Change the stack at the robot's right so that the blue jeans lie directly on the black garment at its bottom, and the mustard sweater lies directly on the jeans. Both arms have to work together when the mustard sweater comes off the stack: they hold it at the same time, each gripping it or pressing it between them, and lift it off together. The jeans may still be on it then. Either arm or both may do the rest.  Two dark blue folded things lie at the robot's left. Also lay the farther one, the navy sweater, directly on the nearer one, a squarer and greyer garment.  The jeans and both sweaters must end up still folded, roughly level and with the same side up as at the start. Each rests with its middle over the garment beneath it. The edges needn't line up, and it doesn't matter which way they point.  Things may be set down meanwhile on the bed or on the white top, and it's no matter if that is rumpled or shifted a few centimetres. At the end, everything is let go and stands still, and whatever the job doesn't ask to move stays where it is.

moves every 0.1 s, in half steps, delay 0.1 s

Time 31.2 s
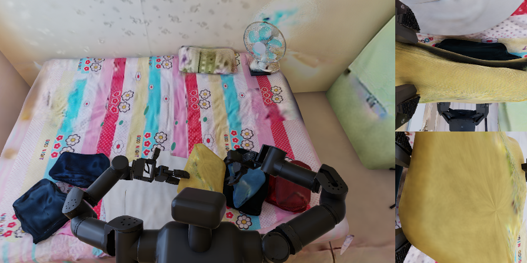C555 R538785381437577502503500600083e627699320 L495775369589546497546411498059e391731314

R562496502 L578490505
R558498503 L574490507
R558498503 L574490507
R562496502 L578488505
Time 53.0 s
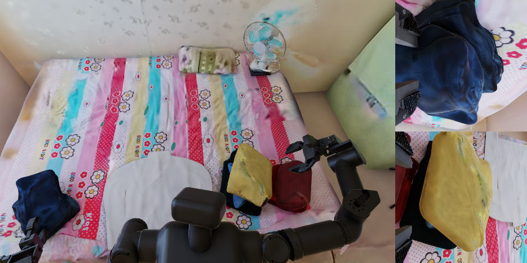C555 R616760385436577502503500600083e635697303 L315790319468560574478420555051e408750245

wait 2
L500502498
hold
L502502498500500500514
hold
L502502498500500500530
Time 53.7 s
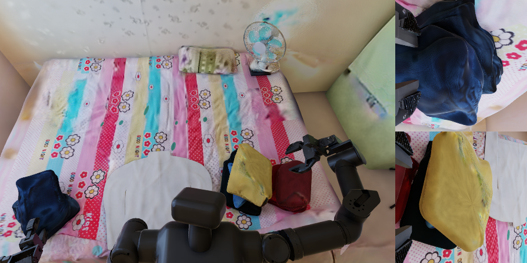C555 R616760385436577502503500600083e635697303 L315790318468560573478420556055e408750245

L502498500502500500523
L510492483502500500516
L516490461502500502507
L519478452
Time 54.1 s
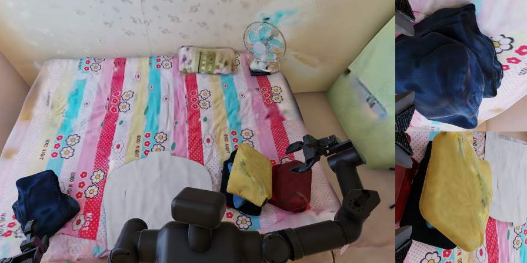C555 R616760385436577502503500600083e635697303 L317791313468561573478421557082e410749243

L518468454506500501500
L513432467512500503500
L508406477514500505500
L505390484515500507500
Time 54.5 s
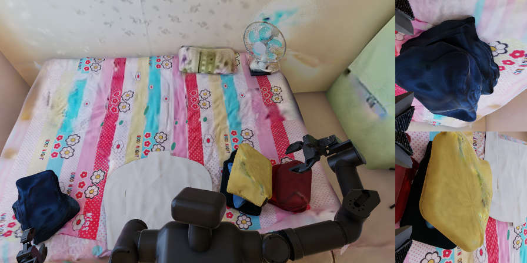C555 R616760385436577502503500600083e635697303 L321783306467558575478418553083e414748237

L506392482516500505500
L503434490512500503500
L498474498
L500494504
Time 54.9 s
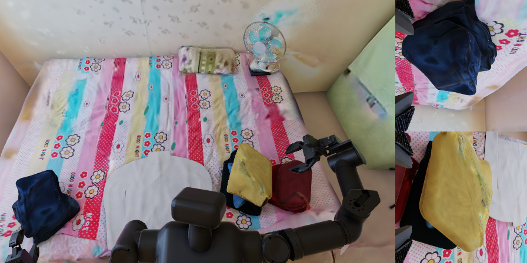C555 R616760385436577502503500600083e635697303 L322768303466551579480414547083e416745233

L500492504
L500492504
L500492504
L500492504
L500494504
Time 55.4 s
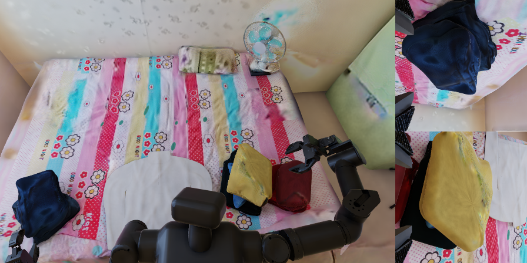C555 R616760385436577502503500600083e635697303 L322767303466550579480414546083e416745233

L500496502
hold
hold
hold
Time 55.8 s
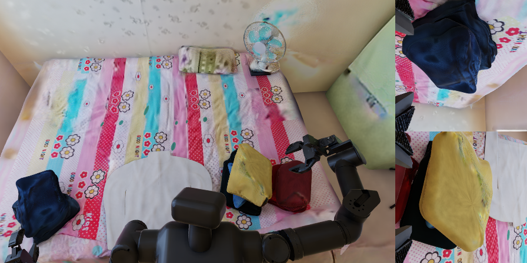C555 R616760385436577502503500600083e635697303 L322767303466550580481413546083e415745233

hold
hold
hold
hold
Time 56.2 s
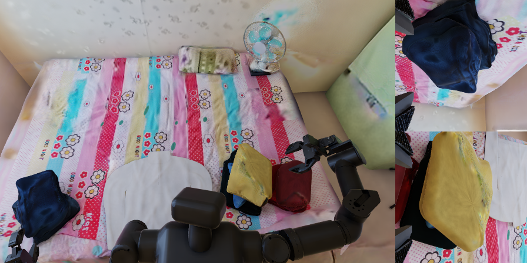C555 R616760385436577502503500600083e635697303 L322767303466550580481413546083e415745233

hold
hold
hold
hold
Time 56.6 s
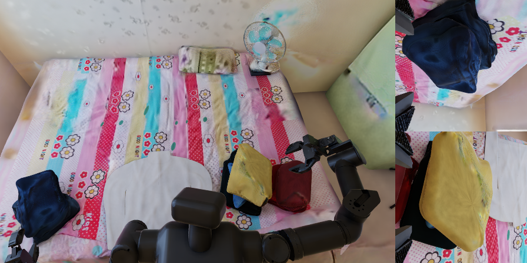C555 R616760385436577502503500600083e635697303 L322767303466550580481413546083e415745233

hold
hold
hold
hold
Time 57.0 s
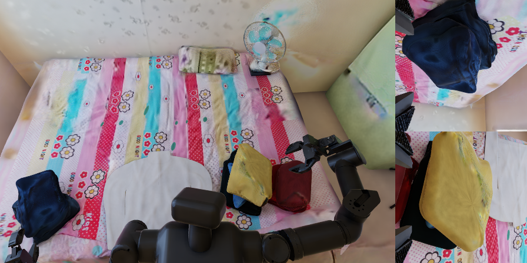C555 R616760385436577502503500600083e635697303 L322767303466550580481413546083e415745233

done
